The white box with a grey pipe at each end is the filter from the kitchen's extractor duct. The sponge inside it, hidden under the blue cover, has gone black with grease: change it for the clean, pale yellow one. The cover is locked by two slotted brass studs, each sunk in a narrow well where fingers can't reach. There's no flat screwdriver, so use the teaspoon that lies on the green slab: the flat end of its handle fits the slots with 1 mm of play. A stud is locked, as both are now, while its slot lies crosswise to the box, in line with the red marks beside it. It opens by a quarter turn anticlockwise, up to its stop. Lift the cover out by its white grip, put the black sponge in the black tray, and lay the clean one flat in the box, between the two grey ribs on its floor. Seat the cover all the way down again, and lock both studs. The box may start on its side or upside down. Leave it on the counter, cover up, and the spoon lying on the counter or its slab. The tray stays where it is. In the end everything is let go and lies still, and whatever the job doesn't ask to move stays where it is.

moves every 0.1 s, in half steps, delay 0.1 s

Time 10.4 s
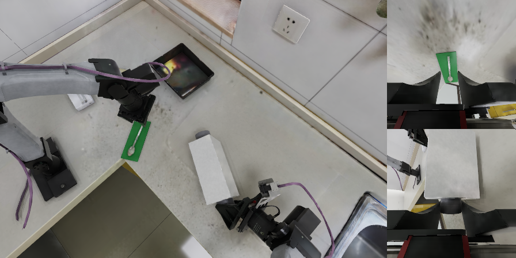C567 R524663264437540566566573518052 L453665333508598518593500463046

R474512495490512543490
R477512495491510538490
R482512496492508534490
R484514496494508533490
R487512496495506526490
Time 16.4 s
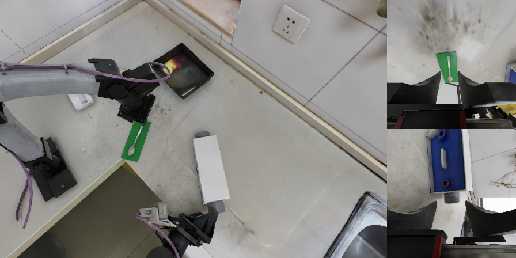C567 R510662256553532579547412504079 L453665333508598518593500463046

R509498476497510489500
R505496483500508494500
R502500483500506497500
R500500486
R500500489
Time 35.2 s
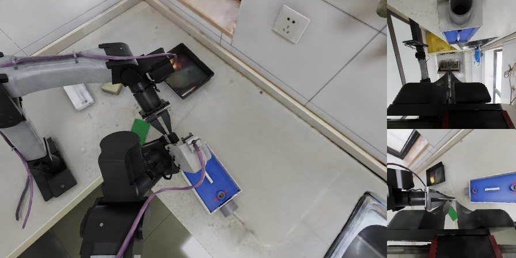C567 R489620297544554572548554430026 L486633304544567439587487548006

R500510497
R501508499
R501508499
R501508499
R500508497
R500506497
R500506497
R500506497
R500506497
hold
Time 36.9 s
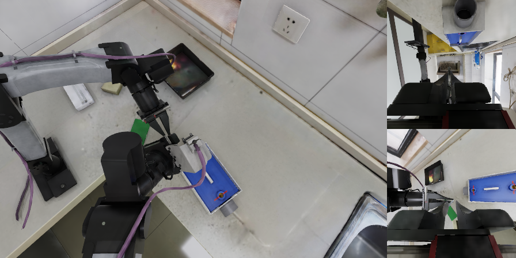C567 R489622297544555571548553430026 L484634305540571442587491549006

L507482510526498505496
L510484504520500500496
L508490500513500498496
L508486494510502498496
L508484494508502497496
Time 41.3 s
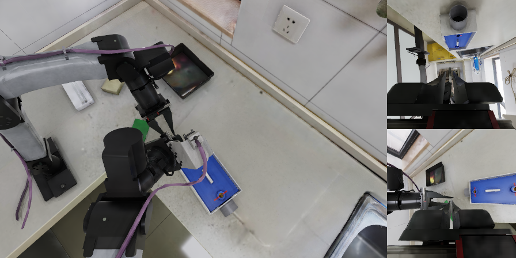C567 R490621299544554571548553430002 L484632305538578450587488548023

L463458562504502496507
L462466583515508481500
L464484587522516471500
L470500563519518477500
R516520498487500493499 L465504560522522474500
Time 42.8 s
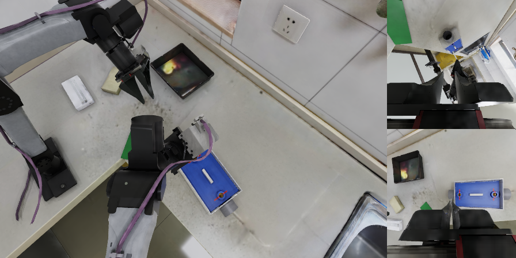C567 R499637298551569552555519419002 L469627333552576461585453522030

R534522496486502486499 L492508506
R531518496488502489499 L492508506
R530518495488502489499 L493508504
R528516496490502490499 L496506502
R528518496490504490499
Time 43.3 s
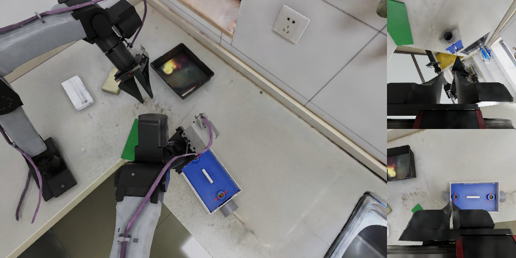C567 R501640298553570547557512419002 L468628333552576461586453522030

R527518495488504492499
R524512495491504492499
R523506497494504492499
R523502497496504493499
R520500497497504494499
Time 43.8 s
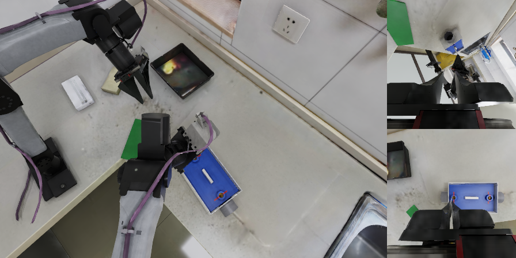C567 R502642298554571545557508418002 L468628333552576460586453522030

R520504497497502494499
R520504497497504494499
R517504497497502494499
R510504498
R504500498
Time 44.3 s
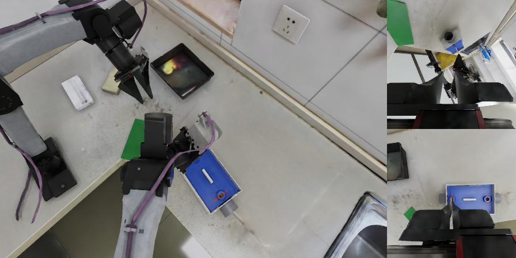C567 R504643298556571543556505417002 L468628333552576460586453522030

hold
hold
hold
hold
hold
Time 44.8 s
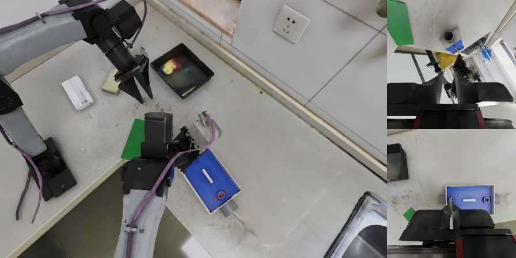C567 R504642298557570543556505417002 L468628333552576460586453522030

R496504496499500501499
R494504494497498503499
R494506494
R494506494
R494510494
R494516494494500503499
R494520494494500503499
R496522496493500504499
R496528496492498503499
R494532497492498503499
R494530497492498503499
R494532497492500503499
R494528497493500504499
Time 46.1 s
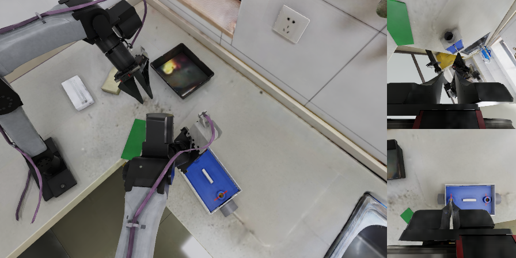C567 R504646298557571541556503417002 L468628333552576460586453522030

R494526497493500504499
R496526496493498504499
R494524497494498503499
R494520497494498503499
R494520497494500503499
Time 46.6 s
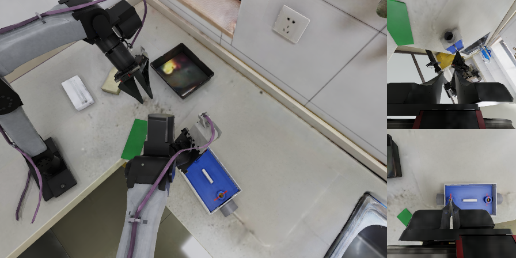C567 R505648298557572540556501417002 L468628333552576460586453522030

R494518497494500503499
R494516497
R494512497
R494512497
R494512497
R496510499
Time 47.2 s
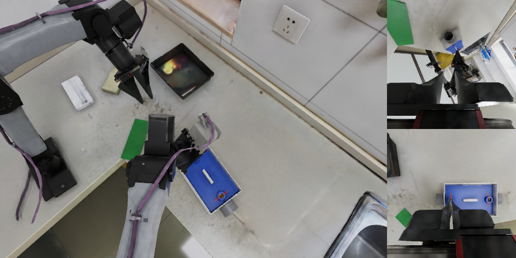C567 R504649298556573538556500417002 L468628333552576460586453522030

hold
R499494501
R499494501
R499494501
R500494503
R500494503
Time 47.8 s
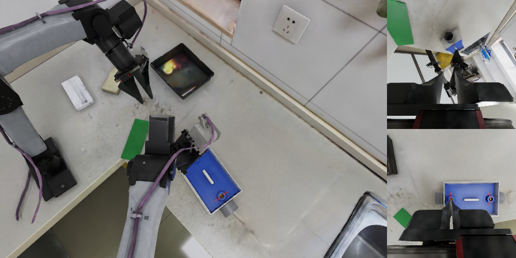C567 R504651297556574538556500417002 L468628333552576460586453522030

R500494503
R500494503
R500496503
R500496503
R501498501503482500499 L497502494507514493505
R501498501503466497499 L495506487515526487505
R497502494499450499499 L493508485522538480500
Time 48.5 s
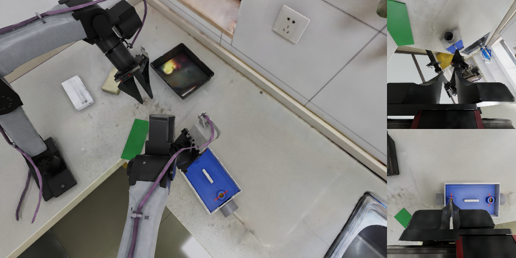C567 R504651299555572542560501420002 L467628333552576460585451518035

R494500486496442502499 L491508483525544477500
R494500486494438503499 L491508483528546474500
R493500485494436503499 L492508482529548472500
R491500486494436503499 L492508482528550471500
R490500485494436500499 L494506480529552470500
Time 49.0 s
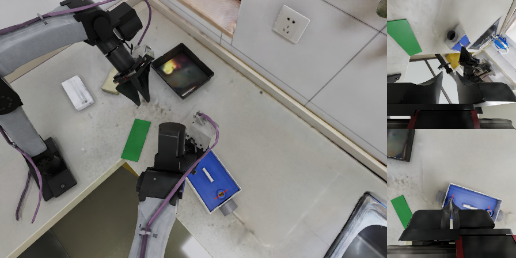C567 R505651300538572558583501445002 L465630333552575459580440491035

R490500485494434500499 L495506479529552470500
R488500483497434500499 L495508479529552470500
R488500483499434501499 L495506479530552468500
R485500483499434501499 L497506480530552468500
R485500483500434500499 L498506482530552468500
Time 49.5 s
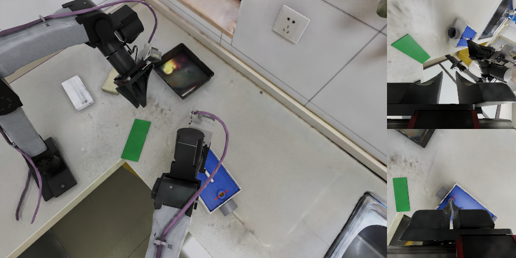C567 R505651300514573566597502478002 L463632331552573456563433462035

R485500483500434500499 L498506484530552468500
R485500483500434500499 L500508486530552468500
R487498485500434500499 L501506487529552467500
R490498493503434500499 L502506486529552467500
R492500500504434501499 L504506487529550467500
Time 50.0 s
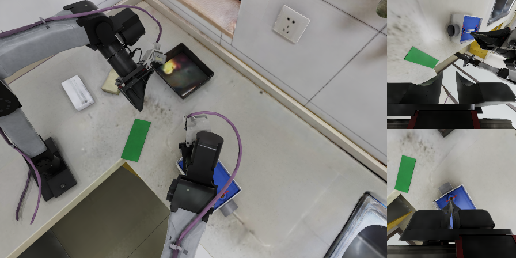C567 R504651298490575565599502514002 L462634330552572454538432437035

R490500502506434503499 L504506487529550467500
R490498502509436503499 L505506489529550467500
R489498500509436503499 L505506489529552467500
R489500500509436503499 L508506488527552465500
R490500502510436504499 L508504488529552464500
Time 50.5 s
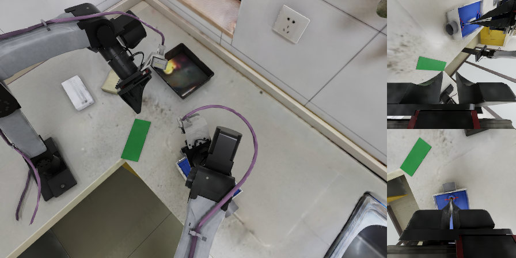C567 R504651298467577555588503548002 L462636330551571451508440421035

R489500503511436505499 L508504488527550465500
R490500504513452507499 L511502488529550464500
R493498507514470505499 L512502490529550464500
R490498507511496505499 L515502490529550464500
R489496509509516505499 L515502490526550464500
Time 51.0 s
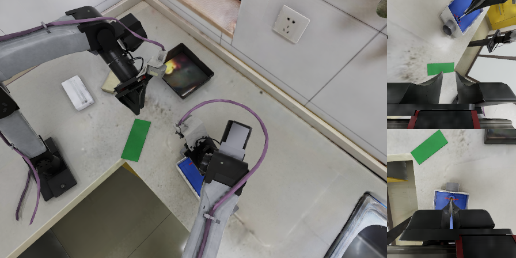C567 R503650298455576547574502567002 L463638330551570449477454414035

R487494502506516506499 L517502491526550464500
R487492485499512507499 L518502490526550464500
R488484483499506504499 L518502487526550464500
R487478485502504504499 L518500487526550464500
R486468486504502504499 L520498488526548464500
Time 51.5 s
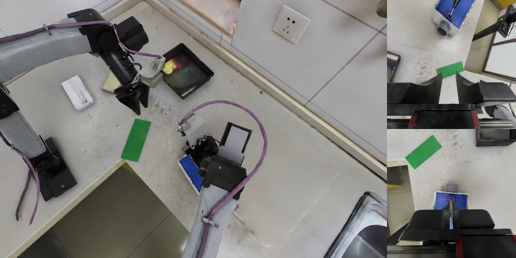C567 R504651300459574553579500562002 L464639330549568446448473419035

R486460486506500503499 L520496488525544465500
R486454489509500503499 L518494487519538471500
R484450490511498503499 L517494485516532474500
R483450489511498503499 L517494485514528477500
R483450489511498503499 L515494484514526480500
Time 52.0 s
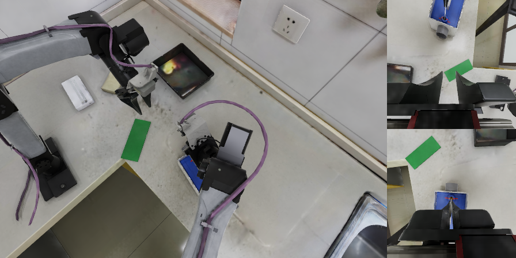C567 R505648299460574555579498561002 L466640331549568445431491428035

R483454489510498504499 L515494484512526481500
R484458490510498504499 L515494484511524483500
R484464490507498504499 L514494486508520486500
R484468490507498504499 L511494486504514490500
R483470492507498504499 L510494484503512491500
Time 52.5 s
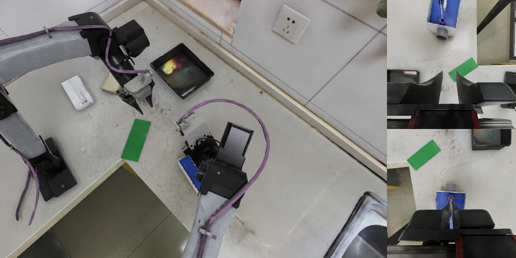C567 R505645299461573556579496561002 L467640331548568444425500434035

R483470492507498504499 L510494484501510493500
R483470492507498504499 L510494484500508494500
R483470492507498504499 L507494487500506494500
R484472493507496504499 L504496493
R486484498504496504499 L501496496
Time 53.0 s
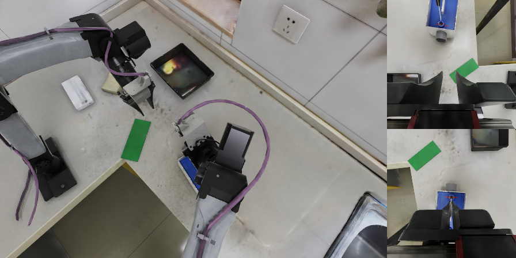C567 R504642298462572558580494560002 L468639329548566443422502437035

R487498499500496506499
R492506500
R494506500
R499508499
R500508500
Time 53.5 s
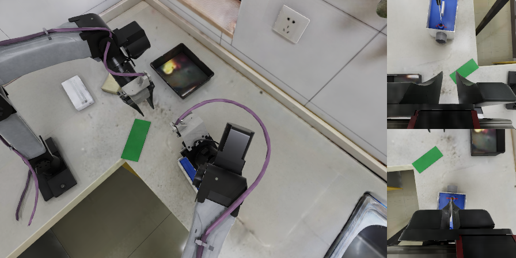C567 R503640298459570558579495561002 L468639328548566443422502437035

R500508500
R501508501
R501506501
R501506501
R503506503
R503506503
R503506503
R503504503
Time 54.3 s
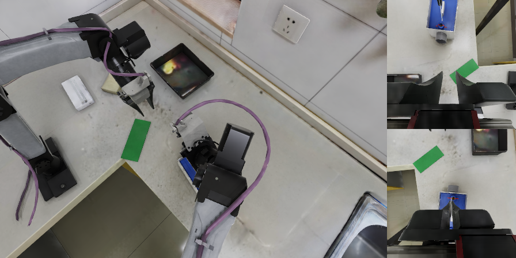C567 R502641297459571557579496561002 L468639328548566443422503437035

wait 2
R501496501
R501496501
R501496501
R513494493503518500499
R524492484504534501499
R527494465499548504499
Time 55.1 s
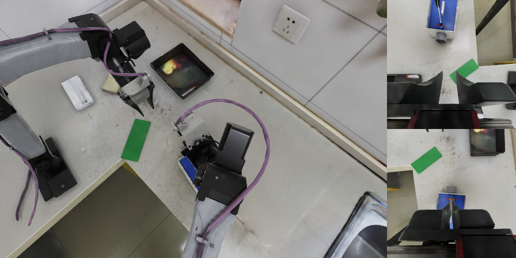C567 R504643299461569561581494558002 L468639328548566443422503437035

R526480456497556506499
R524470457499558504499
R526474456499560507499
R529482455499562507499
R531488455497562509499
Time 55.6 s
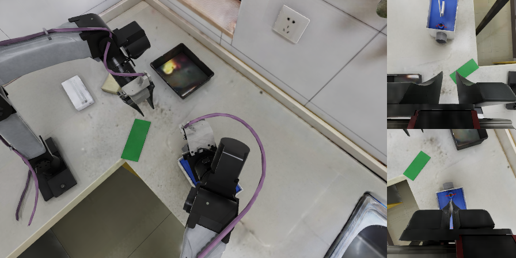C567 R507640294480567571595496530002 L468639328548566443422503437035

R533490454496564507499
R534488455500564506499
R537488455502564504499
R534488455502564504499
R531490455502564504499
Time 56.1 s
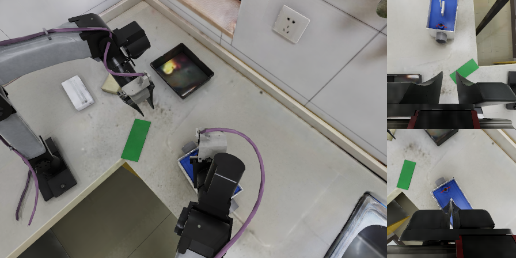C567 R512639287503568574600500496002 L468639328548566443422503437035

R533492454502564504499
R534494452503566503499
R537494452504566501499
R537494452504566501499
R538494451504566501499
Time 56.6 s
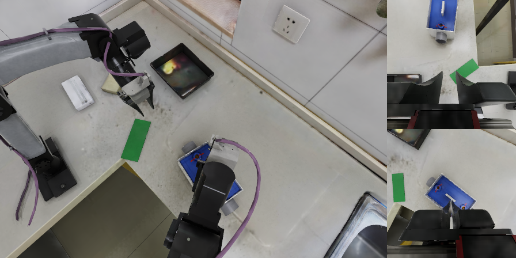C567 R516640282525569568593503462002 L468639328548566443422503437035

R537496450504566501499
R535498445504566501499
R534500444504564501499
R531500447504560498499
R527496454504550498499
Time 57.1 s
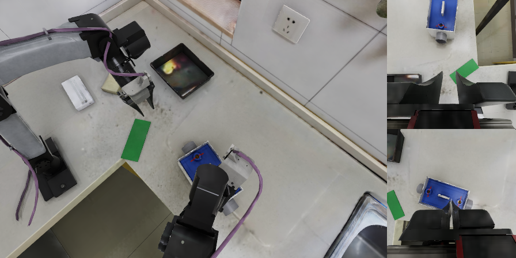C567 R521641276545569556575505434002 L468639328548566443422502437035

R522498460503540497499
R520502464503534497499
R518504467500530497499
R515510467497528497499
R515512470497526497499
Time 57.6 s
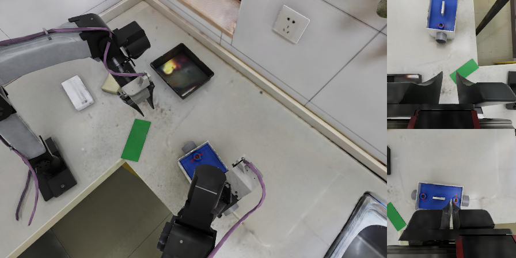C567 R523642272553570547562506422002 L468639328548566443422502437035

R514508477498522496499
R512508481498516496499
R510508484498512496499
R507508484498510496499
R507508484497510494499
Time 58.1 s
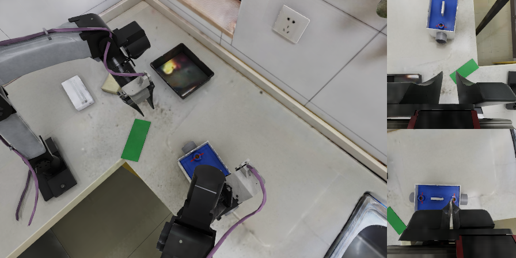C567 R524642271555570545558507419002 L468639328548566443422502437035

R507508484496510496499
R507510484497508497499
R504510487
R503508491
R503498497
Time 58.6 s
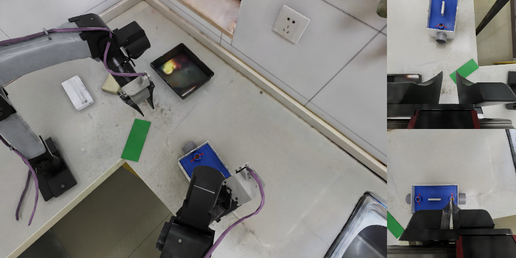C567 R524644269558570541554504416002 L468639328548566443422502437035

R501496499
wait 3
R500496500
hold
R499496501
R499496501
hold
R500498500
hold
hold
R499498501500498500499
R500502500
R499506501497498500499
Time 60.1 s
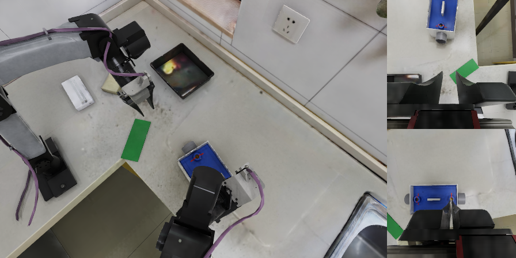C567 R524644269558570541554504416002 L468639328548566443422502437035

R500510500
R500512500
R500518500493498502499
R499524501492498503499
R499528501492498503499
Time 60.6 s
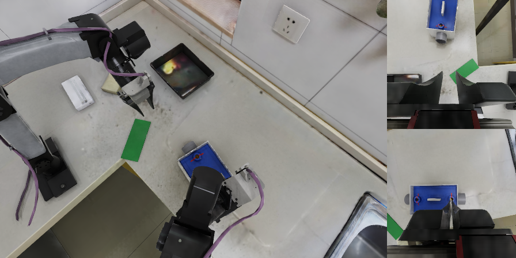C567 R525644269558570541554504416002 L468639328548566443422502437035

R499534501489498503499
R499534501489498503499
R500538500487498505499
R500540500487498505499
R500538500487498505499
R499534501489498503499
R499528501492498503499
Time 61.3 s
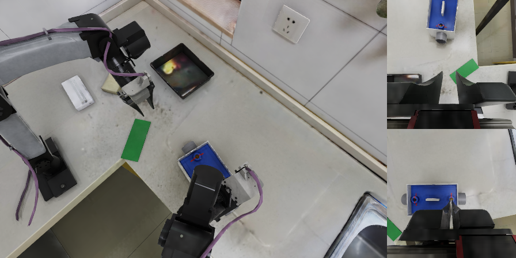C567 R525647269558571539554503416002 L468639328548566443422502437035

R499524501492498503499
R500524500492498503499
R499524501492498503499
R499520501493498502499
R499510501
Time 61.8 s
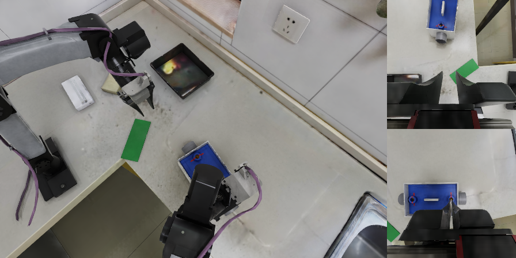C567 R524650269557573537554501416002 L468639328548566443422502437035

hold
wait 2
R504500501500482500499
R508500500500466500499
R501502499500452500499
R496500493499444501499
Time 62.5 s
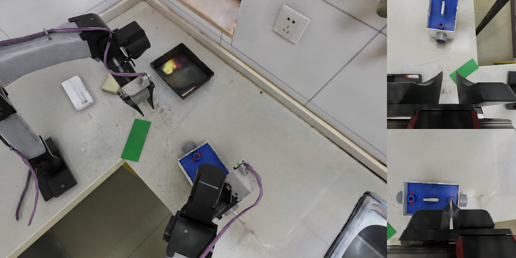C567 R526650271552573544564501423002 L468639328548566443422503437035

R491502492499442501499
R490502490499440501499
R488500492499438501499
R487502490497438500499
R487500490499438499499
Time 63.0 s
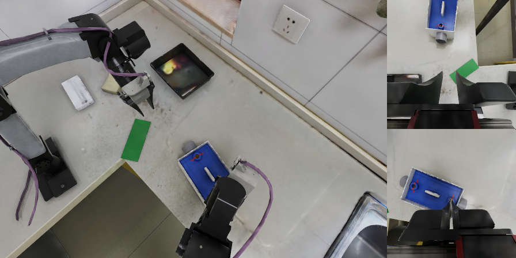C567 R525650271532574559587502450002 L468639328548566443422503437035

R487500490501438499499
R488500489501440499499
R488500489500440500499
R488500492500440500499
R491500497501440499499
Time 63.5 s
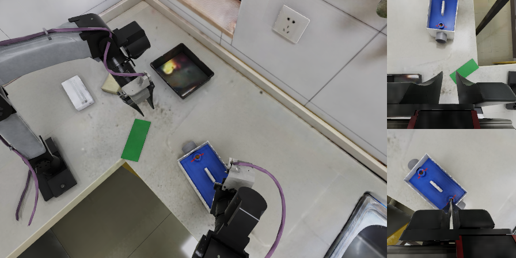C567 R525650270509575566599502484002 L468639328548566443422503437035

R493500502504438498499
R493500502506438500499
R493500502506438500499
R492500503506440500499
R492500503507440501499
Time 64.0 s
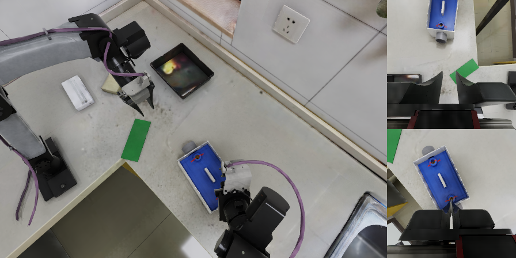C567 R524650270485575564598503520002 L468639328548566443422503437035

R493500504508440500499
R494500503510442501499
R494500503510442501499
R496502504510442501499
R497502506511442500499
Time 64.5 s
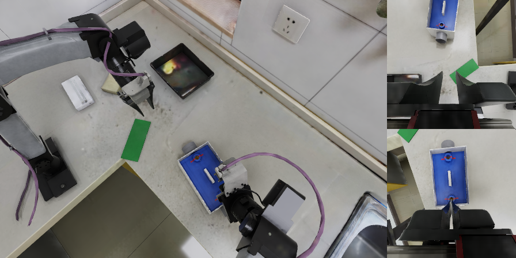C567 R523650269461576553584506554002 L468639328548566443422503437035

R499502507513460501499
R500502508514476500499
R499500510511502500499
R497498511507520501499
R493496504504520504499
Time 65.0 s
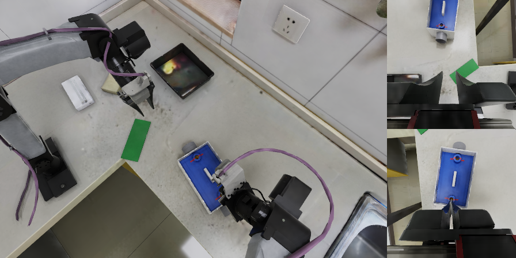C567 R524650271456573552576500565002 L468639328548566443422503437035

R488494492499516504499
R490488490499510504499
R491480489500506500499
R491468489504506498499
R491456489506504497499
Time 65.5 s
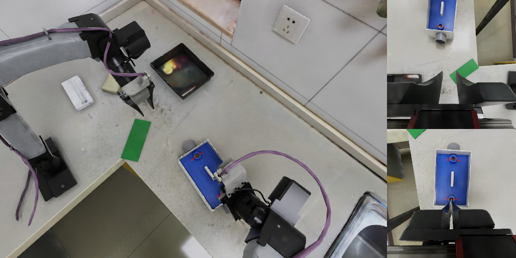C567 R524650271459573554580500560002 L468639328548566443422503437035

R488446492510504496499 L522504480499502501500
R490442493511504494499 L546508461497504500500
R490444493510504496499 L551510452
R495436485514510494499 L552516448494504503500
R499426477517516494499 L554520449492502506500
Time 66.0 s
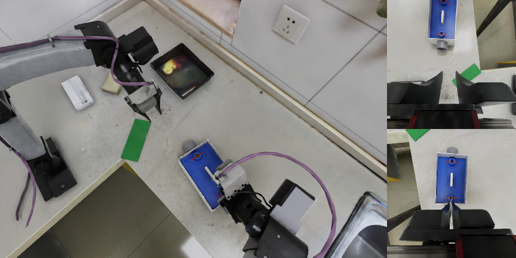C567 R524644270463573558580494559002 L476638322549565442420507441035

R499420475518518492499 L551524452492502509500
R513438454514524497499 L557528452492500509500
R528466433509532505499 L564524453494500506500
R532488428504532510499 L561518456494500506500
R532490426504534510499 L561520456494500506500
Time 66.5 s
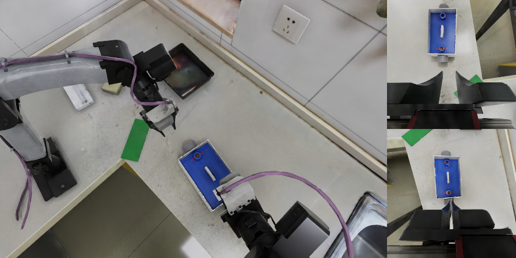C567 R529636262475570567588487547002 L487641310546564438417505444035

R529486426506532508499 L565522455494500506500
R525482430507530507499 L560522458494500506500
R513482457507520504499 L563524455496502507500
R498484482507510504499 L563522457497500506500
R490486493507504504499 L563522460497500503500
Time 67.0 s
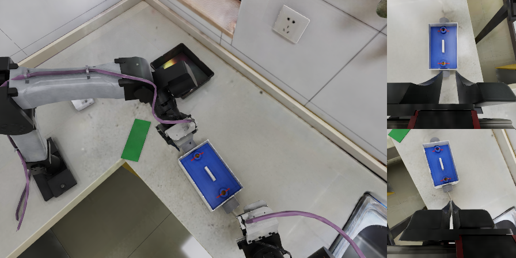C567 R535636251484569571594489532002 L498643299544563436415504447035

R491486495506504503499 L542522474
R491484495506504503499 L536520482499500504500
R491484495506504503499 L536518485
R493486496506502503499 L538520481
R494490500 L532522481
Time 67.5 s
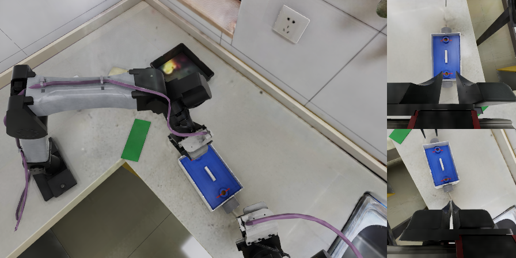C567 R534635250485568572595489531002 L505643293543562434415504448035

R496496502 L529522487499500504500
L527520492
L525520494
L524520490
L525520488
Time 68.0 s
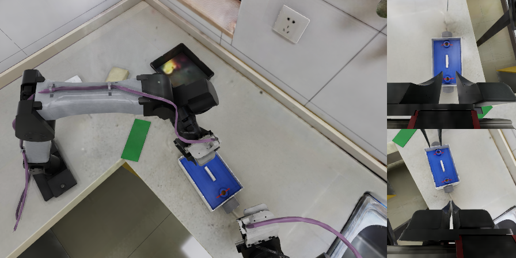C567 R533634250484567573595490531002 L508644291542562434414504448035

L521520492
L518522498
L514520502
L514518502
L514518502
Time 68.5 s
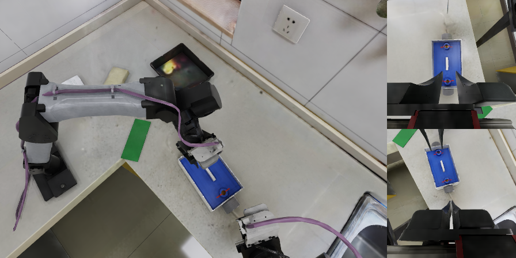C567 R533634250484567573595490531002 L509644289542562434414503448035

L514518502
L509518503
L506510500
L503502500
hold
